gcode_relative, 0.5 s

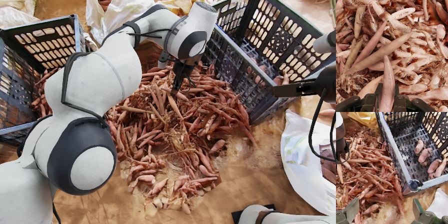R 349 -360 389, 48 2 -87, 0 -100 -2, 88. L 552 -96 130, -15 29 -95, 88 -40 -26, 23. Camera 153 -17 801, 42 -5 -91, -18 -98 -3

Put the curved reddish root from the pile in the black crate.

T2 G91 G1 X5.6 Y46.4 Z83.9 A-0.1 B0.2 C0.0 S0.1
